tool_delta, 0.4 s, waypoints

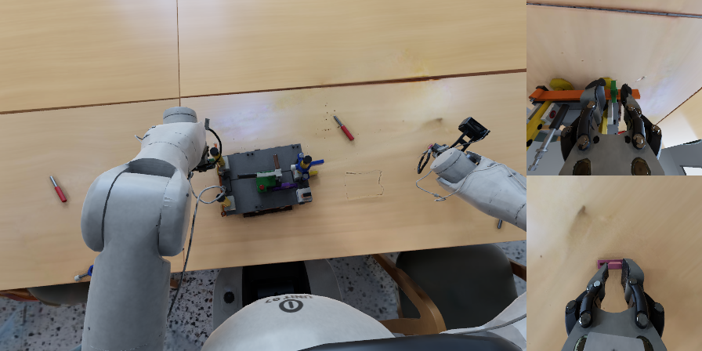R 601 876 265, 42 78 46, 74 0 -67, 23. L -182 838 223, 1 100 0, -16 0 99, 24. Camera 909, 0 98 21, 100 0 0

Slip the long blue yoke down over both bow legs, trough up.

R499501501500499500477 L532499483499501501503
